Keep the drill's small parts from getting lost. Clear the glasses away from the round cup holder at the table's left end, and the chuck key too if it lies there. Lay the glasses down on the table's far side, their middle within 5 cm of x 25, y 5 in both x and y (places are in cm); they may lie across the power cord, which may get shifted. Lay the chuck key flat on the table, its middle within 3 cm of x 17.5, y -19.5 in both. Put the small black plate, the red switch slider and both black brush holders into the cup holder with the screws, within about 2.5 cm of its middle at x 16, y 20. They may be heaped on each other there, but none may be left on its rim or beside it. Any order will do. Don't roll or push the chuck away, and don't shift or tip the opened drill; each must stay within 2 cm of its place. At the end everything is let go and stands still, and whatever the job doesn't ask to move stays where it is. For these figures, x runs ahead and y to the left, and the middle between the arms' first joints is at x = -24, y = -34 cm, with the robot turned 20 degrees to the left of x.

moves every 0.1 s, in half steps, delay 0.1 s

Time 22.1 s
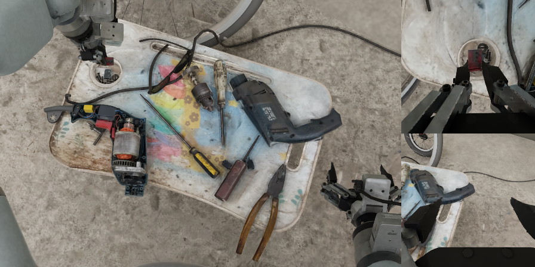C574 R577764311506557582600500493092e618725170 L446802377515599500502500400018e412672308

L492540502
L500516506500500500514
L502506504500498500511
L504498504500500500509
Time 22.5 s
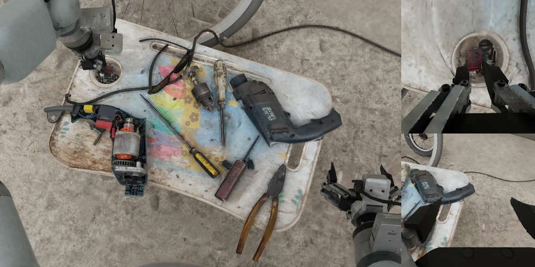C574 R577764311506557582600500493092e618725170 L444807377514599500502500400022e413677309

hold
hold
hold
hold
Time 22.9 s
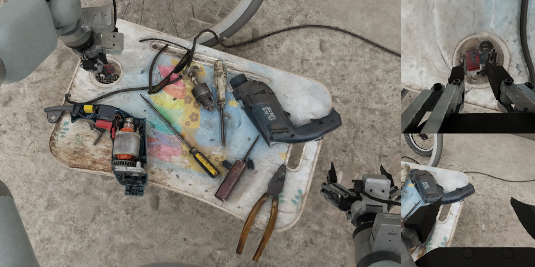C574 R577764311506557582600500493092e618725170 L445807377514599500502499400028e413676309

L506466498
L512432493
L539414476502500500506
L561416454500500500506
L592452430498502500505
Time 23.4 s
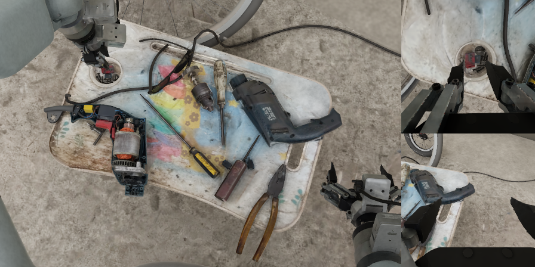C574 R577764311506557582600500493092e618725170 L449794375514599501504501400031e409668307

L604482424e494488494
L611500411496504502500e504502504
L611500417
L613502417498504502500
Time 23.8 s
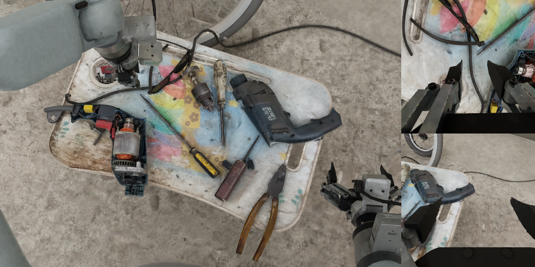C574 R577764311506557582600500493092e618725170 L469789361512599501504501400034e409664306

L611502417
L611502417498502502500
L607502419498502504500e602446530
L599500422498504506500e618438527
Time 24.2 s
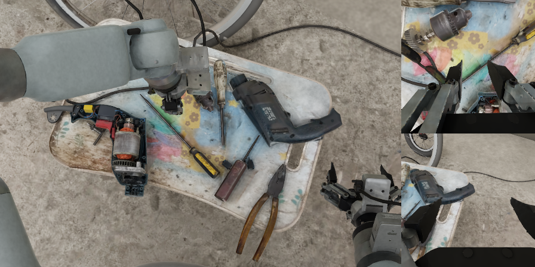C574 R577764311506557582600500493092e618725170 L496789343511599500504500400034e422661310

L594500426500504506500
L594508426
L598510424500502504500e617476507
L590524432e613494505
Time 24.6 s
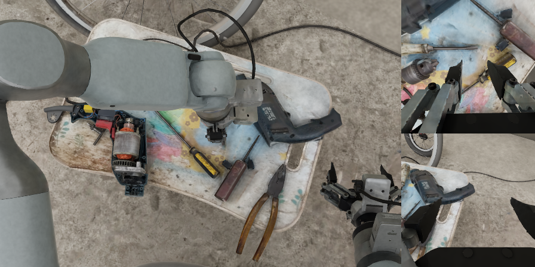C574 R577764311506557582600500493092e618725170 L514790330508600500504500400034e442655314

L579540443500502504500
L550540459
L534528474
L514514495e534496496
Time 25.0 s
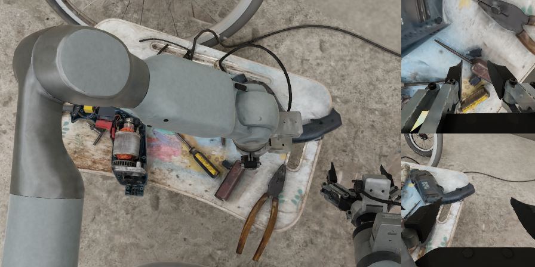C574 R577764311506557582600500493092e618725170 L528797319507600500503500400034e459657315

L506506496e526486494
L496500506
L494500502
hold
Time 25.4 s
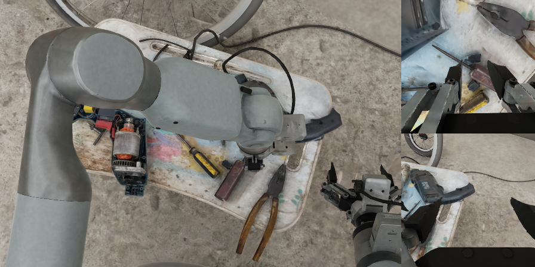C574 R577764311506557582600500493092e618725170 L530798319507600500503500400034e463656314

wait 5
L502506502500512502506
L506512502500524504506
L508514504502528504500
L504514504500528504500
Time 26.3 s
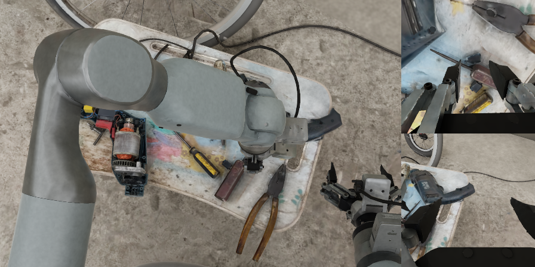C574 R577764311506557582600500493092e618725170 L530799319505600500491500400038e466656314

L502514504500528506500e536500492
L502514506502526506500
L502518504502518502500
L500522504500508502500
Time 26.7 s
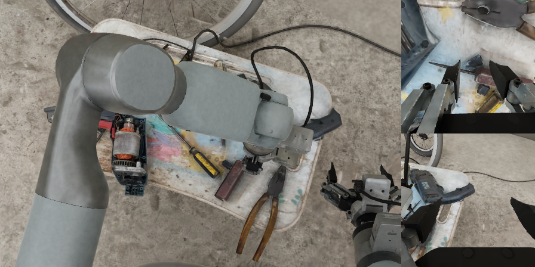C574 R577764311506557582600500493092e618725170 L531802319501600499472500404039e472657313

L498520500
L500514500e490520507
L500506502502500500461e488514507
L504502500500500498461
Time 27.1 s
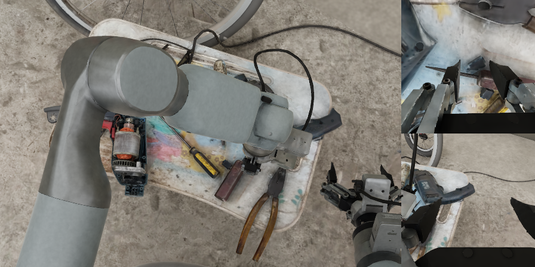C574 R577764311506557582600500493092e618725170 L530805319500600499470499405034e473660313

L504500500500500498472
L502500500500500500476
L510484495500500500477
L517470491500500500476
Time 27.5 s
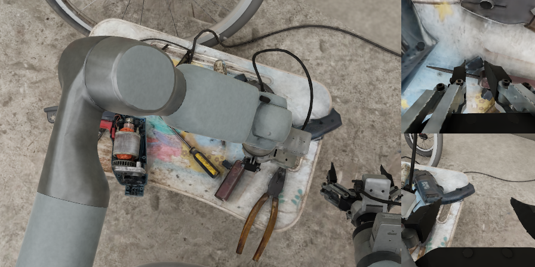C574 R577764311506557582600500493092e618725170 L530805319501600500470500405025e472659313

L516446493
L506434496
L504456502
L502486500
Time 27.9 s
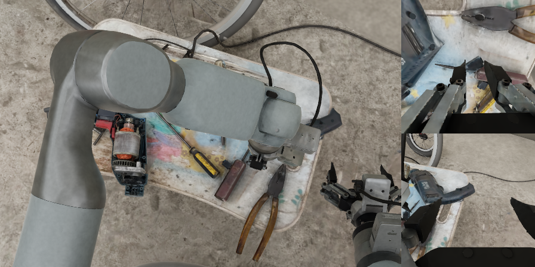C574 R577764311506557582600500493092e618725170 L533795319501600500470500405025e471653312

hold
hold
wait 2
L473488518500492498490
L444474535500484498490
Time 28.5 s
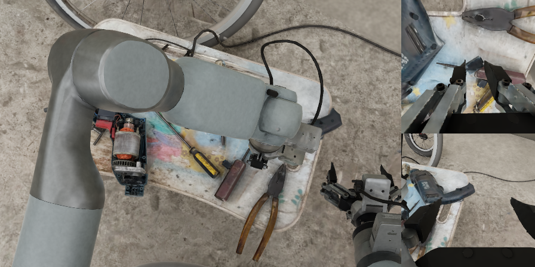C574 R577764311506557582600500493092e618725170 L532794319501600499471500404025e469652312

L413472557502472498490
L400478562502464496490
L388490567502458496490
L390498567504456496490e415484491
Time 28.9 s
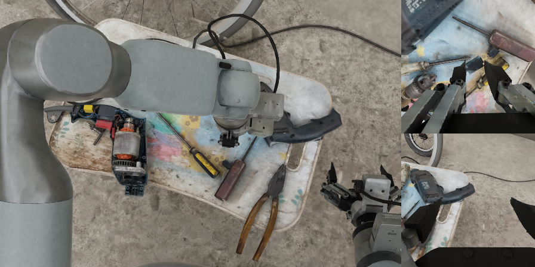C574 R577764311506557582600500493092e618725170 L515789330504600501493501400025e452647312

L390500565502454496490e425486489
L390500567502452496490
L388500571504450494490
L388500573504450494490
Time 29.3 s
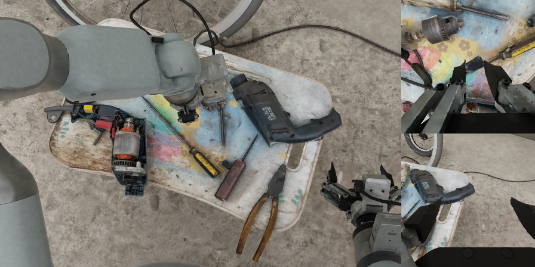C574 R577764311506557582600500493092e618725170 L492789344507600504527502404025e434646310

L390500573504450496490e443498481
L390498573504450496490e455496483
L388496575506452496490
L384498577506454496490
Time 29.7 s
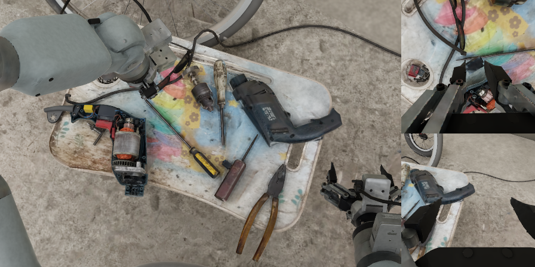C574 R577764311506557582600500493092e618725170 L470789357509599509560501420025e421647307

L392516573504460496490
L392532571502462498490e486530505
L421566547502472498490e509544519
L450586533504482500490
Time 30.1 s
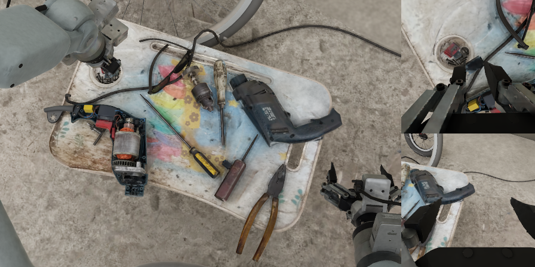C574 R577764311506557582600500493092e618725170 L450794371510599513580500440025e414653306

L477574509500492500490
L487546509
L501516512502500500514
L500506506500502502511e525496511
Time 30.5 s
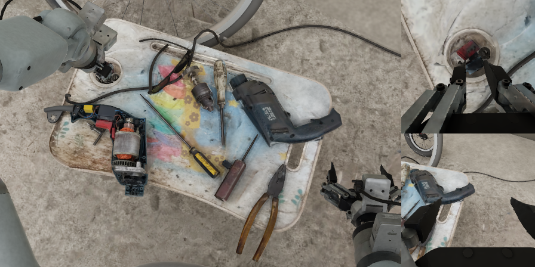C574 R577764311506557582600500493092e618725170 L445806373509599514584500445025e417661309

L502500506500502500509e523492509
L496498504
L494498504
L498498502
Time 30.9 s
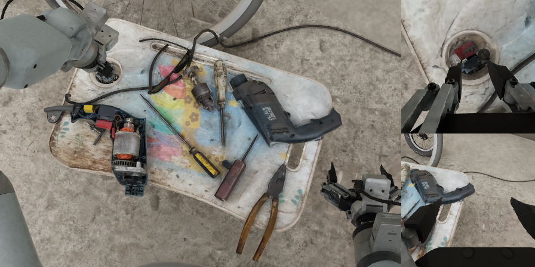C574 R577764311506557582600500493092e618725170 L445807373509599514583500445034e419661310

L500500502
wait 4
L500470500
L500440500
L501420476500498500490
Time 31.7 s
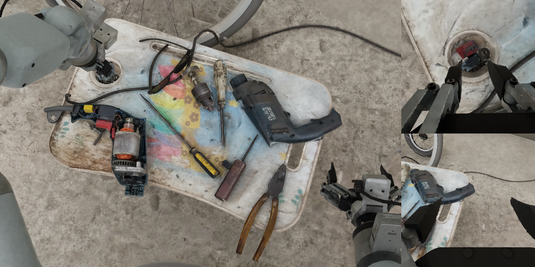C574 R577764311506557582600500493092e618725170 L445803374509599514583500445034e418658309

L496420442500498502490
L496454402498500500492
L499486380e465448458
L496506364494500500500e470460462
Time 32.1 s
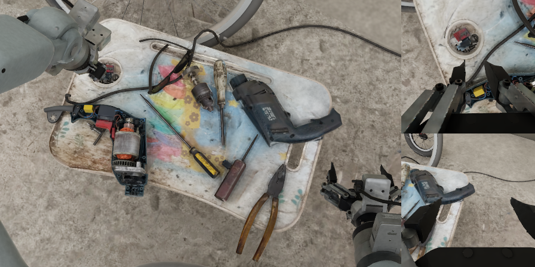C574 R577764311506557582600500493092e618725170 L444789363508598516584502446025e410645301

L498502368494498500500
L501512382
L500520394
L500528434
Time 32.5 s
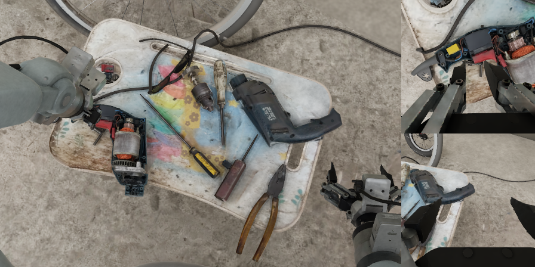C574 R577764311506557582600500493092e618725170 L442792337507599514585501447025e404640294

L502532470
L502520494
L502504500
L502498504
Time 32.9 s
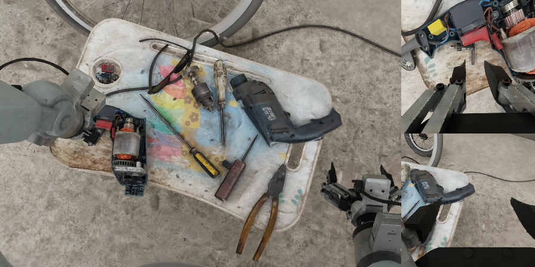C574 R577764311506557582600500493092e618725170 L442796332508599513584500447025e403642294

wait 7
L502522500
L502544500
L498550496
L498540500
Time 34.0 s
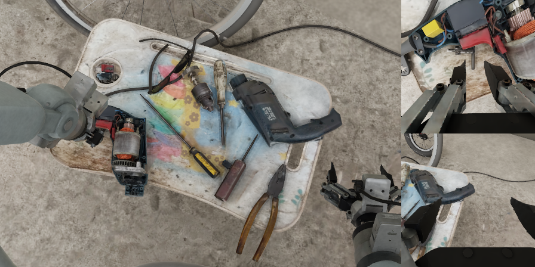C574 R577764311506557582600500493092e618725170 L443802333508599513585500447025e403646297

L500526500
L500516498
L502506500500500500476
L500504500500500500476
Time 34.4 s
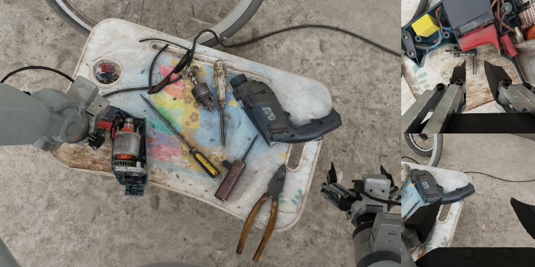C574 R577764311506557582600500493092e618725170 L442806333508599513585500447020e404650299

L500502500500500500485
hold
L493502486
L484500473
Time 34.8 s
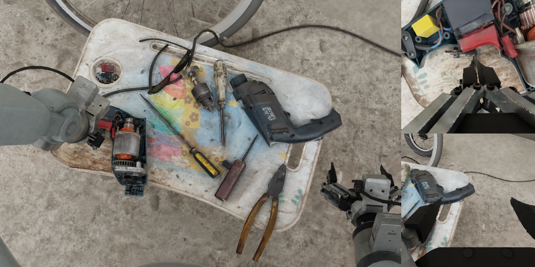C574 R577764311506557582600500493092e618725170 L442806333508599514585500447005e404650298

L473500454e460502470
L468500442e448504461
L466498434
L466496434
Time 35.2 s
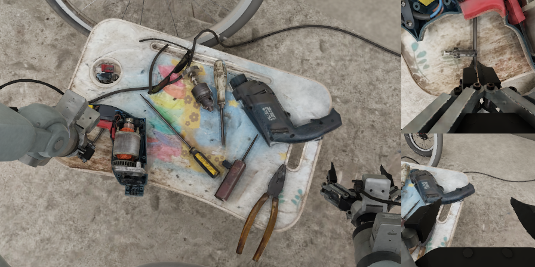C574 R577764311506557582600500493092e618725170 L437806325508599514585501447005e397650293

L481498459
L493474476e459496454
L495446488e450484435
L501436490
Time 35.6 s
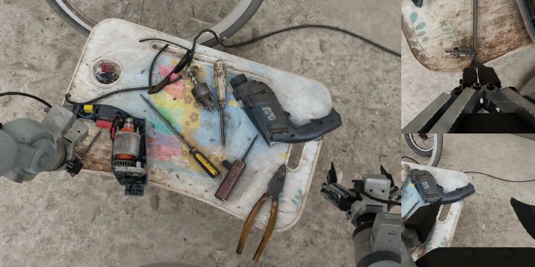C574 R577764311506557582600500493092e618725170 L432802318508599513585501447005e390648285

L504434494
L504460494
L502488494e491500487
L497502490e492508494
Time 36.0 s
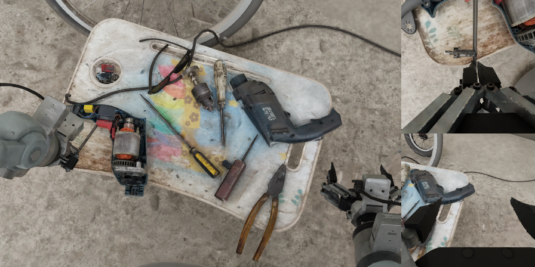C574 R577764311506557582600500493092e618725170 L433791318508599514585501447005e386642277

L500502496
hold
hold
L532484496
L562466494
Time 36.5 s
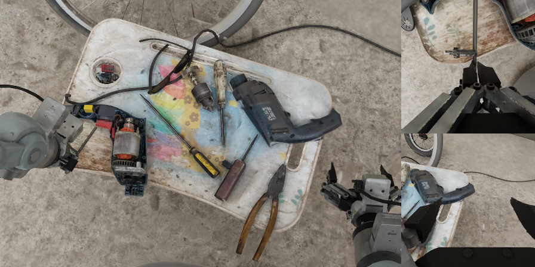C574 R577764311506557582600500493092e618725170 L433791317508599514585501447005e386642277

L602462494500506500496
L618468489498506500496
L629482486498506498496
L630494488500506500496
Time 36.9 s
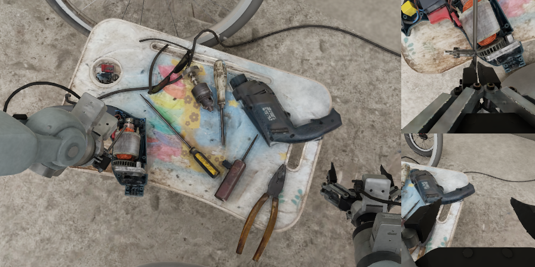C574 R577764311506557582600500493092e618725170 L453784317508599513584501446005e395640285

L629502486500508500496
L632502488500508498496
L628502492e586530565
L628500496500506500496e584538557
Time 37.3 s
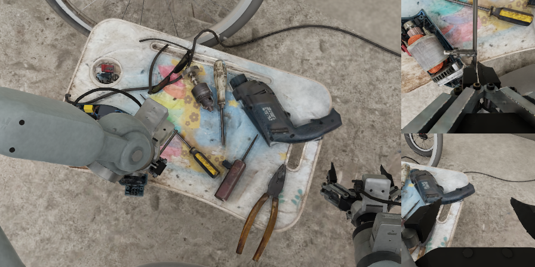C574 R577764311506557582600500493092e618725170 L480784314508599513582501443005e414641301

L630500494500506500496
L632500496500506498496
L630500496e583552539
L628500500502502500496e574568536
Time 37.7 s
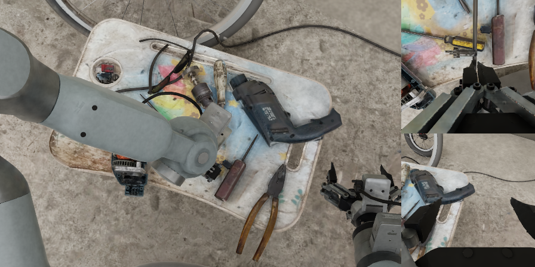C574 R577764311506557582600500493092e618725170 L506784312508599512580501440005e434648311

L622526495500504498496
L614548495
L568580500e543620519
L536598506500500500496e507642514
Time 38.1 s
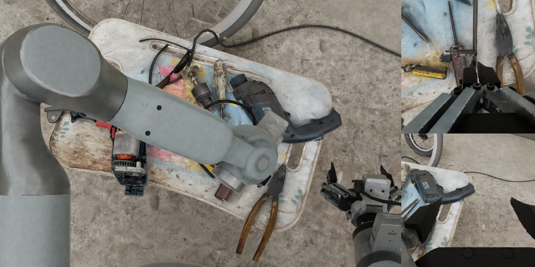C574 R577764311506557582600500493092e618725170 L529791311509599512578501437005e450662316

L508586498
L508552502
L502524506e486546497
L490514507e472542498
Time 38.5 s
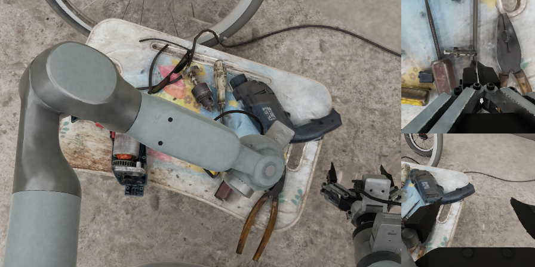C574 R577764311506557582600500493092e618725170 L533805311509599512578500437005e452680318

L492504502500498500514
L492504502500500500513
L494504500500500500510
L496504500
